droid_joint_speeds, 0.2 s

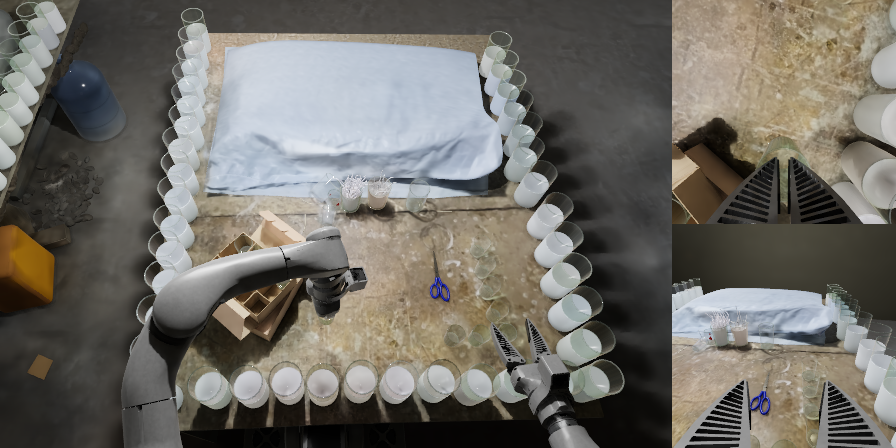R joints -128 -19 58 -143 47 -34 23, 390 -453 266, 91 9 -40, 10 -100 1, 77. L joints -33 11 106 -84 -90 78 -14, 462 -9 181, 0 0 -100, -96 -29 -1, 9. Camera 76 -12 1361, 48 -2 -88, -2 -100 1

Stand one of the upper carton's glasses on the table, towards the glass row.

[0.00, 0.00, 0.00, 0.00, 0.00, 0.00, 0.00, 0.35, 0.37, -0.20, 0.13, 0.17, -0.03, -0.23, 0.34, 0.75]
